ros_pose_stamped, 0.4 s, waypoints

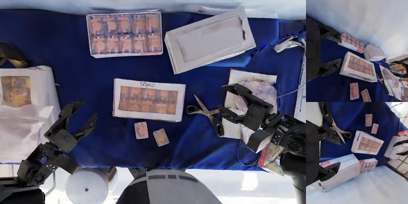R 303 -205 159, 39 58 -71, 87 1 49, 75. L 261 264 168, 67 -49 -55, -73 -36 -58, 67. Camera 331 39 783, -8 0 -100, 0 -100 0
right_pose: {position: {x: 0.3029, y: -0.2046, z: 0.1588}, orientation: {x: -0.595, y: -0.709, z: -0.377, w: 0.039}}
right_gripper: {position: 0.0753}
left_pose: {position: {x: 0.2615, y: 0.2638, z: 0.1680}, orientation: {x: -0.676, y: 0.565, z: -0.471, w: 0.032}}
left_gripper: {position: 0.0675}

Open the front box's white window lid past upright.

right_pose: {position: {x: 0.2850, y: -0.1736, z: 0.1401}, orientation: {x: -0.483, y: -0.811, z: -0.330, w: 0.031}}
right_gripper: {position: 0.0688}
left_pose: {position: {x: 0.2620, y: 0.2495, z: 0.1530}, orientation: {x: -0.600, y: 0.651, z: -0.462, w: 0.051}}
left_gripper: {position: 0.0593}
